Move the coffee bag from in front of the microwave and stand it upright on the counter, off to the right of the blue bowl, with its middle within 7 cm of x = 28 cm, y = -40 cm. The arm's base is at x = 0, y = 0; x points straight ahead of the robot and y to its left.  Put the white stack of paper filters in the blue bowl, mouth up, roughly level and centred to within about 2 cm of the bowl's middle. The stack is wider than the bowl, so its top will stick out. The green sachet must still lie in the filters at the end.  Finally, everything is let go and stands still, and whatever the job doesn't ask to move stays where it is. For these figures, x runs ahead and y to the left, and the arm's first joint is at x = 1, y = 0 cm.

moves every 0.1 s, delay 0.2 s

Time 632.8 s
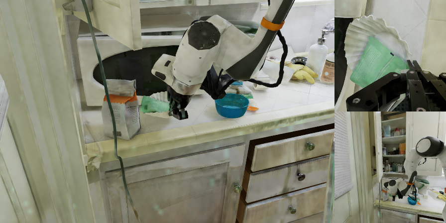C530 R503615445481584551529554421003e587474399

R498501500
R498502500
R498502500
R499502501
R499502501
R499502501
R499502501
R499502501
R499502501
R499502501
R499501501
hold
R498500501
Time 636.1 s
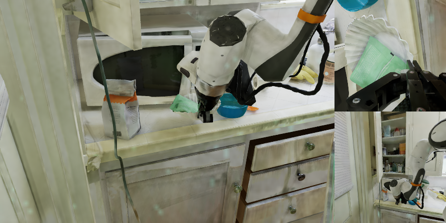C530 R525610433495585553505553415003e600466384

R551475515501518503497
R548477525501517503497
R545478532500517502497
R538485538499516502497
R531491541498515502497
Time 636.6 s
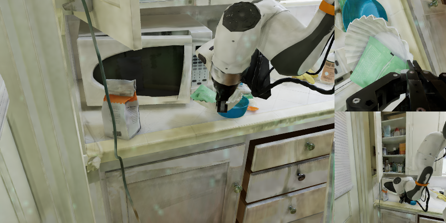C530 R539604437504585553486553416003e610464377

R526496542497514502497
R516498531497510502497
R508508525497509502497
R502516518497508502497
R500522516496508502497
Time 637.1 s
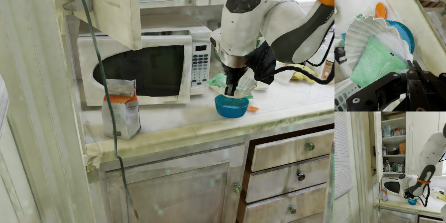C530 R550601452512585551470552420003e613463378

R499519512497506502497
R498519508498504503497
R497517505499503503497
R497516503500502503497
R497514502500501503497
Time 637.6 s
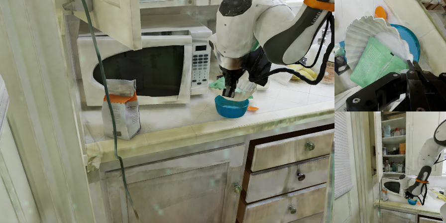C530 R551606456515587547465549420003e608464384

R497511502
R497510502
R498510502
R498511502
R498510502
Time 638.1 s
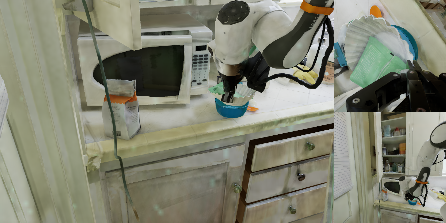C530 R550610456515587547464549421003e605465388

R498507502
R498504502
R498502502
R498502501
R499502501
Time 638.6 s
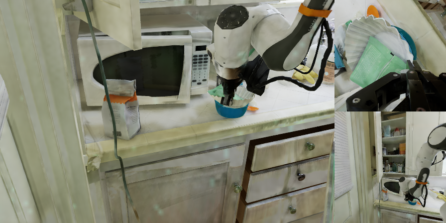C530 R550612456515587547464549421003e603466390

hold
hold
hold
hold
hold
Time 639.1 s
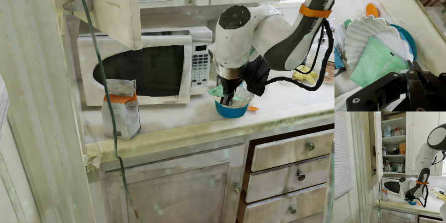C530 R550613457514587547463548421003e603466390

hold
R500499499500500500517
R500498498500500500517
R499486492500500500516
R497475486500500500507
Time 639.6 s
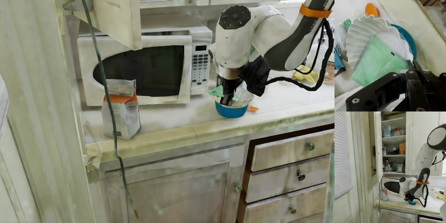C530 R550613457513587547463548421008e604466390

R488463480499499500500
R482455475499497500500
R475456476499496500500
R472461479499496500500
R469467482498496500500
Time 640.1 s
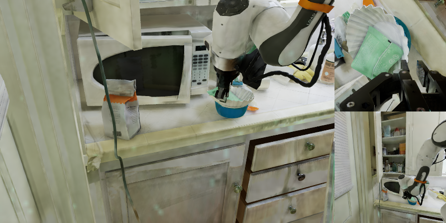C530 R544605454510589545461545420019e607465385

R477476487498496499500
R474479489498496499512
R470480489497496500512
R464477488496495501509
R471481489497496500500
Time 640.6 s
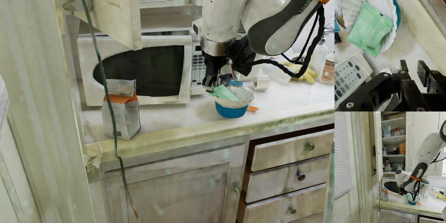C530 R532595449503590544462542418026e610464379

R469482489496496501508
R467483488495495502508
R461482487494494503506
R468486488495495502500
R464488487495494503509
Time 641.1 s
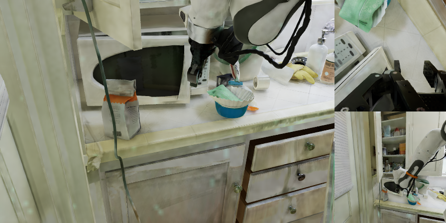C530 R520588447495591542463537415039e610464379

R461489486494494505509
R454487485493493507507
R462491487493494505500
R460491488493493505509
R456492487493493507509
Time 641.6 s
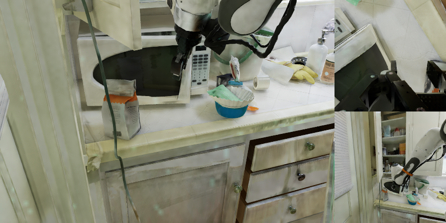C530 R507581445486592537465531412048e608464379

R450491486493492509507
R460494488494493506500
R459497488493493507500
R458499488493492507500
R457500488493492508500
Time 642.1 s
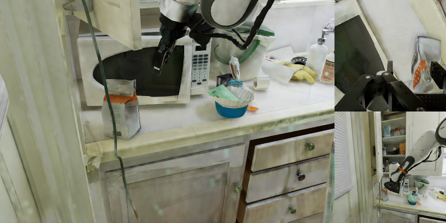C530 R493577443474591531467522408057e605465382

R460501489494493507500
R468502490495494505500
R473506491496495504500
R477508491497495502500
R480509491497496502500
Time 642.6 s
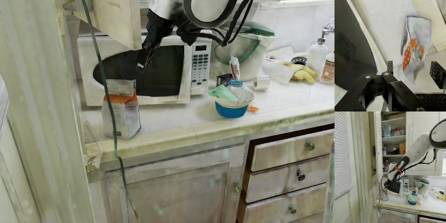C530 R482576442464590524471514405057e600466385

R481509491497496501500
R482508491497496501500
R482507491498496501500
R483507491498496501500
R484507491498497501500
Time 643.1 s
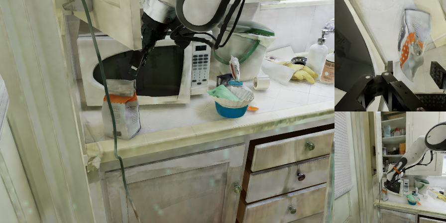C530 R477578442461589522472512405057e596468388

R487506491498497501500
R489504490498497501500
R491503490498497500500
R492502490498497500500
R493501490498497500500
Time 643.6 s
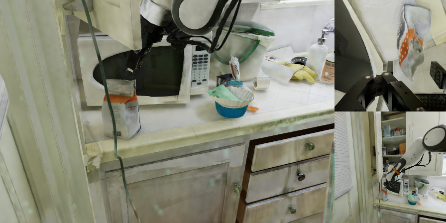C530 R475579442460589522472511405057e594469389

R493502490498497500500
R494502491
R496502494
R498501497
hold
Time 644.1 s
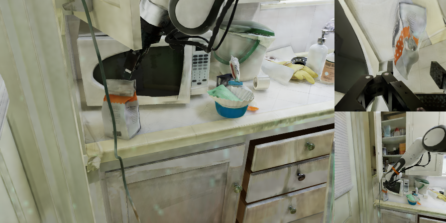C530 R473579440459589520474510404057e593469389

hold
hold
R502500501
R502500501
R502500501
R502500501
R502500501
R502500501
R502500501
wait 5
R495510503
R490522506500501500500
R484533508
R478541510501502500500
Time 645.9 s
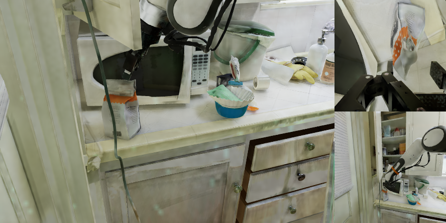C530 R473580440460589519475509404057e592470390

R475539510501503502500
R474536507501503503500
R478524504501502503460
R483513501501501503460
R487504500501501503460
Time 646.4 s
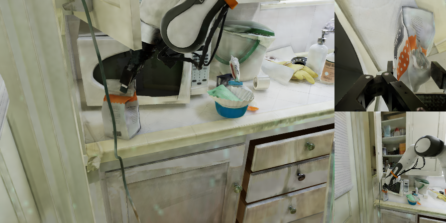C530 R469593443462591519474509404056e584475395

R489500499501501504460
R491500498501501503464
R492501498501501503472
R493502497501501503480
R495502498501500502483
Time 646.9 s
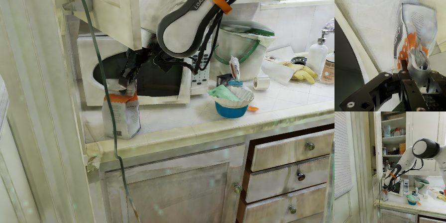C530 R467594444462590519473509404018e581477396

R497502499500500501484
R499502499500500501484
hold
hold
R501502500
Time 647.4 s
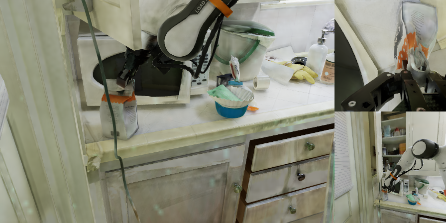C530 R465594443460589520473510404016e581477396

R502502500
R502494500
R502486500
R502475500
R502464500
R503465499
R505470499
R507478499
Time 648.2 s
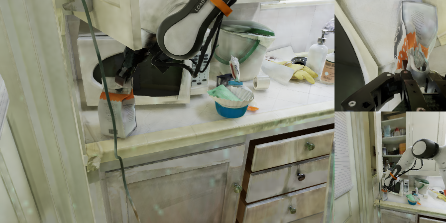C530 R464592444458588521472510404016e581477396

R508484499
R508487499499500497490
R508487499
R506487499
R504490500
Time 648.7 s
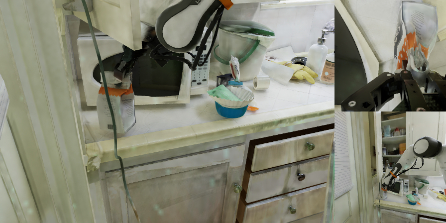C530 R464588444459589521471509405016e583475395

R503495500
hold
R501503500
R500504499
R500503499
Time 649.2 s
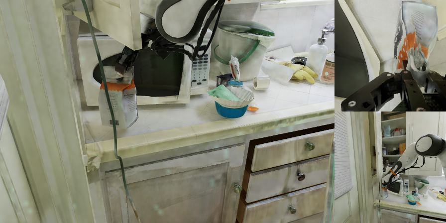C530 R465585444460589521472510404016e585474394

R500503499
R499502500
R498501500
R498501500
R498501500
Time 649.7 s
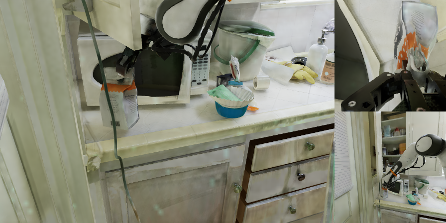C530 R466585443461590520472510404016e586474394

R498501500
R498501500
R498500500
R498500501
R498500501
R498500501
R498499501
R512497504499499501490
R527494507497498500490
R531494507497498499490
R541488507498498499490
R547483504498497498490
R553479501498497498490
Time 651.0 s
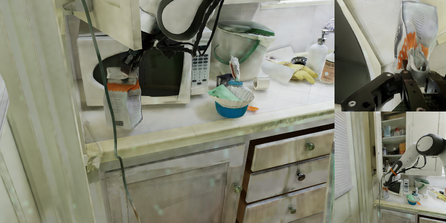C530 R470586446460590517473507404016e588473394

R545482498498497498490
R548481497498497497490
R551481496498497496490
R555479497497497496490
R546482496498498496490
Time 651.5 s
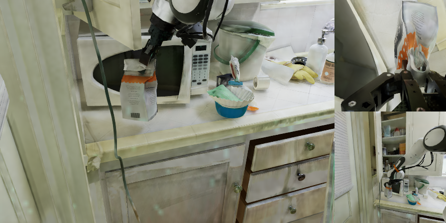C530 R482581449459590515475504403016e596468390

R547481497498498497490
R549481499498498497490
R554480501497498497490
R546483500497498497490
R546482501497498498490
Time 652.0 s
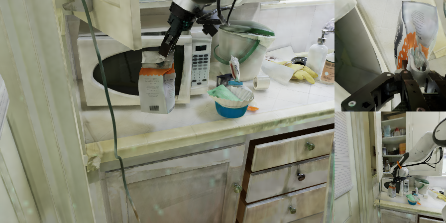C530 R496575451461591512477503403016e605465383

R547482500497498498490
R552481502497498498490
R543484500498499498490
R544484501498499498490
R545484501497499499490
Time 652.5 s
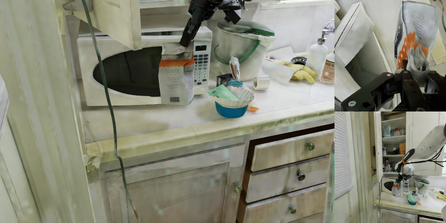C530 R510570454462592510477501403016e614463376

R550483504497499498490
R542486502497499499490
R543486503
R544487503
R549487505
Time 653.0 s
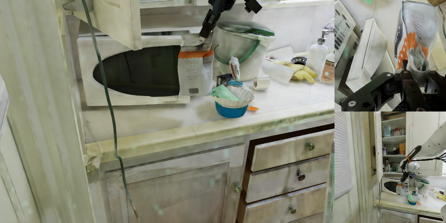C530 R524565459463592509477501403016e621463371

R540489503
R542489504498499498490
R543490505
R549491509499500498490
R541492506
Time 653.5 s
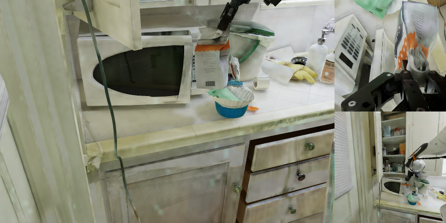C530 R537562463462592509477500403016e627463367

R543494506
R544495507
R549495510499500498490
R540496506
R541497507500500498490
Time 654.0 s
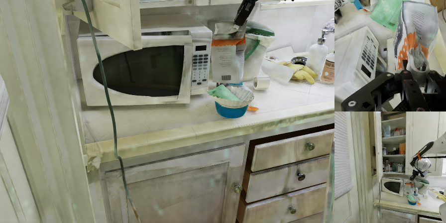C530 R550560470463592510475500403016e630464365

R542498507
R547499510500500498490
R539499506
R540501506500501498490
R541502507
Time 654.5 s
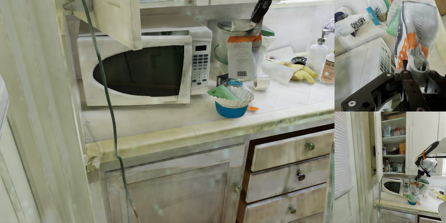C530 R564559476463592512473502404016e632464364

R546504510500501499490
R538503506
R538506507500501499490
R539509509501501498490
R543511512502502498490
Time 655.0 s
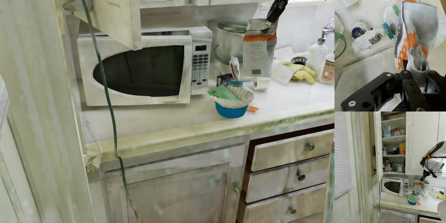C530 R577560482463592515469503405016e633464364

R536510510
R536514512502502499490
R537518513503502499490
R541521516503503499490
R533518512502502499490
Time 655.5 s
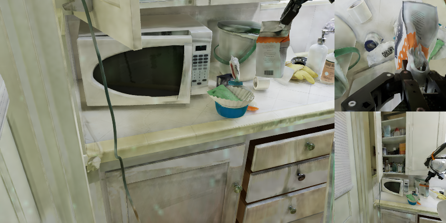C530 R590563487464591518466505406016e634464365

R531521511503503500490
R530524511503504500490
R533530512504504501490
R525524508503503501490
R521529507503503501490
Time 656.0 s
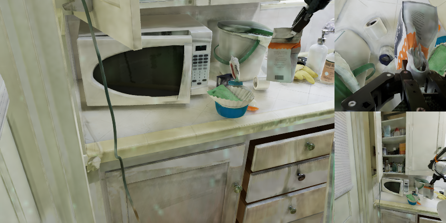C530 R603570492465591523462509408016e634464369

R515532506503503501490
R513535505503502501490
R510530503
R506527502
R501522502
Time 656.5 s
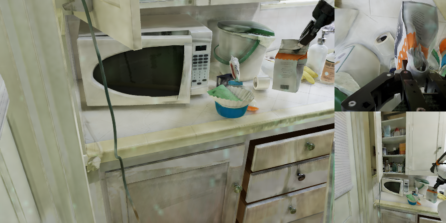C530 R612581494465589529457512410016e633463376

R499520502
R499517501
R499515501
R499512502
R498511502
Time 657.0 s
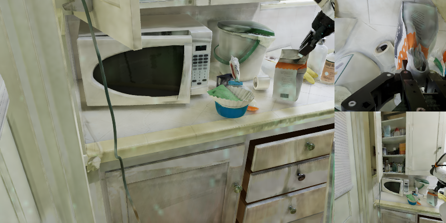C530 R613590495466589529457512411016e630464382

R498510502
R498509503
R499508503
R499505504
R499502504
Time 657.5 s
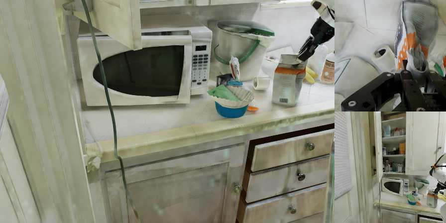C530 R613594494466589529457512411016e628464386

R499501503
R499501502
R499501502
R499501502
R499501502
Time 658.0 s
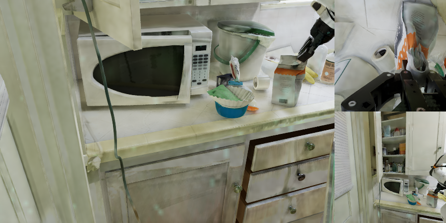C530 R613594494465589529457513411016e628464387

R499501502
hold
hold
hold
hold
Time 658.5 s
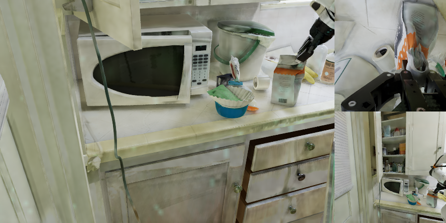C530 R613594495465589529458513410016e627464387

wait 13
R500501498500501500540
R501500498500501500540
R501499498500501500540
R501497499500501500533
R503485498501501500525
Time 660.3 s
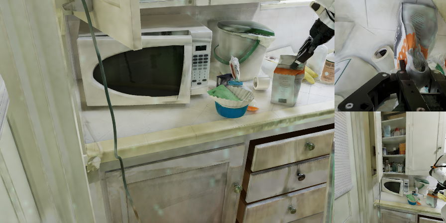C530 R613595495466589529457513410029e627464388

R505474496501501500516
R507458493501501501508
R507445490
R505440486501501504500
R505440484501500504500
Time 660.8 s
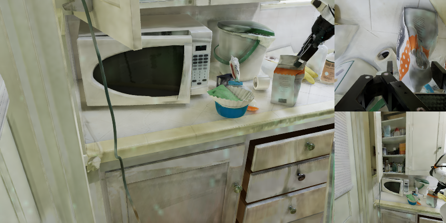C530 R615591495469591528458514410058e629464384

R502456485501500503500
R500472487
R498485489
R498493490
R499494491
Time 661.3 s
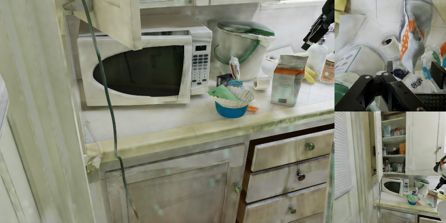C530 R617576494465589530458514411058e636464371

R500494492
R500493494
R500494495
R500496497
R500498498
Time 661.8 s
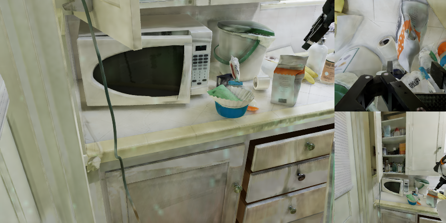C530 R617575492466589529457513410058e636464368

R500500500
hold
R500502501
R500502501
R500502502
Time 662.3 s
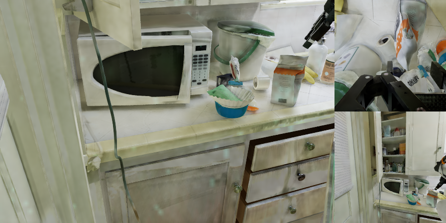C530 R617575491465589530457513411058e637465366

R500501502
R500501502
R500501502
R500501502
R500501502
R500501502
R500500502
R500500502
R500499502
R500499502
R500499502
R499499502
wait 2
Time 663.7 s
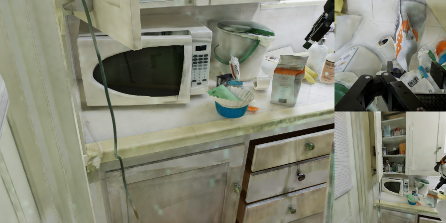C530 R617575491466589529457513411058e637464367

hold
hold
hold
hold
hold
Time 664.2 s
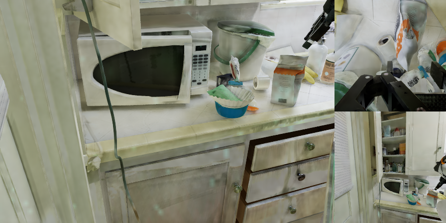C530 R617575491466589529458513410058e637464367

hold
hold
hold
hold
hold
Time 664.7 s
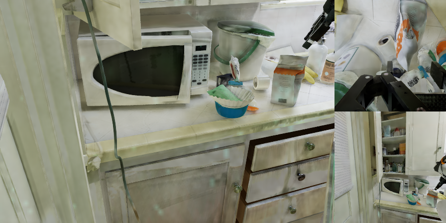C530 R617575491466589529458513410058e637464367

done
